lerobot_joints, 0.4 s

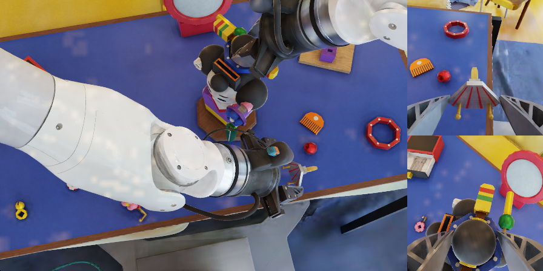R joints 16 -24 -20 -121 94 47 -3, 427 -92 439, 36 44 -82, 78 -63 0, 45. L joints -14 -77 54 -120 -93 -11 13, 248 -152 297, 5 -74 -67, -99 -13 6, 53. Camera 78 31 1036, 34 -5 -94, -15 -99 0
{"right_j1.pos": 15.6, "right_j2.pos": -23.6, "right_j3.pos": -19.6, "right_j4.pos": -120.8, "right_j5.pos": 94.0, "right_j6.pos": 46.9, "right_j7.pos": -2.5, "right_grip.pos": 56, "left_j1.pos": -14.0, "left_j2.pos": -77.2, "left_j3.pos": 53.6, "left_j4.pos": -119.7, "left_j5.pos": -93.3, "left_j6.pos": -10.7, "left_j7.pos": 13.0, "left_grip.pos": 66}

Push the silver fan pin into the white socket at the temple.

{"right_j1.pos": 15.6, "right_j2.pos": -23.6, "right_j3.pos": -19.6, "right_j4.pos": -120.8, "right_j5.pos": 94.0, "right_j6.pos": 46.9, "right_j7.pos": -2.5, "right_grip.pos": 0, "left_j1.pos": -18.1, "left_j2.pos": -55.3, "left_j3.pos": 68.8, "left_j4.pos": -128.1, "left_j5.pos": -80.3, "left_j6.pos": -27.3, "left_j7.pos": 2.6, "left_grip.pos": 15}
